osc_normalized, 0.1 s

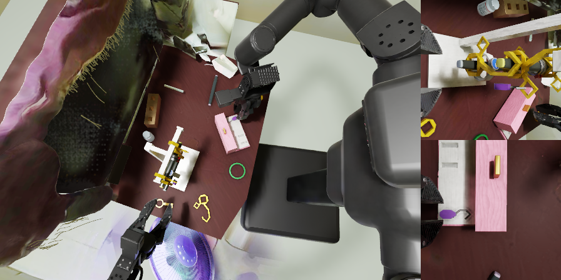R 295 -211 75, 12 7 -99, 49 -87 0, 22. L 497 177 142, -13 -78 -61, -99 17 -1, 43. Camera 348 126 859, 4 -25 -97, -99 -17 0

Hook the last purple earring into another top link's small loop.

[0.004, -0.002, -0.053, -0.005, 0.003, -0.006, 0.59, 0.000, 0.000, 0.000, 0.000, 0.000, 0.000, 0.18]
